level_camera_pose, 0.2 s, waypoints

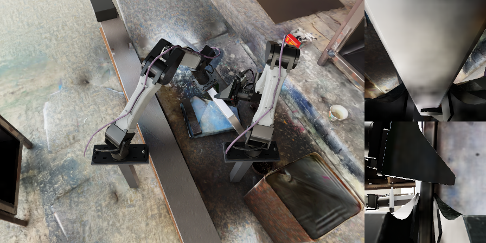R 188 959 690, -89 24 38, 30 95 10, 18. L 175 986 720, 44 90 1, 80 -39 46, 33. Camera 1296, 2 86 50, 100 -3 0
R547740423411524538530595510018 L544747430544590501580461546033

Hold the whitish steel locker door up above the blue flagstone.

R547742425412527540536592516000 L544745431544590503579460546000
